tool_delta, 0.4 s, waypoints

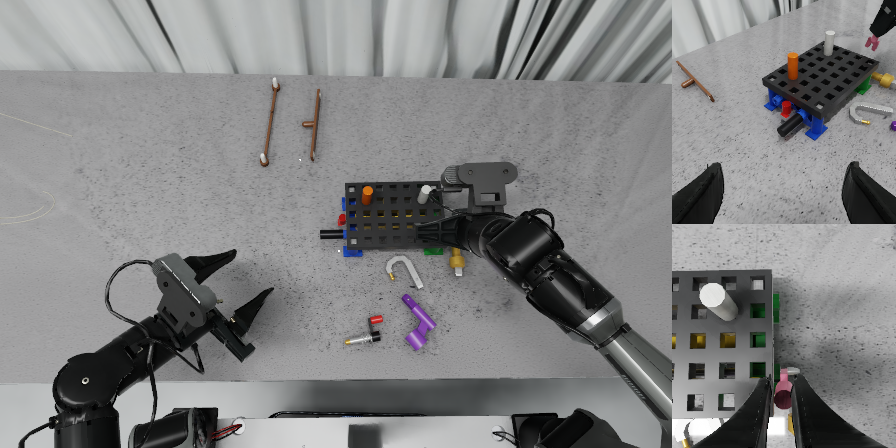R 196 622 252, 0 86 52, 100 -2 3, 10. L -122 580 154, 64 37 67, 71 5 -70, 67. Camera 740, 0 93 37, 100 0 0

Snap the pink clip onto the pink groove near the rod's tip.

R498506512509498504490 L500500500500500500501
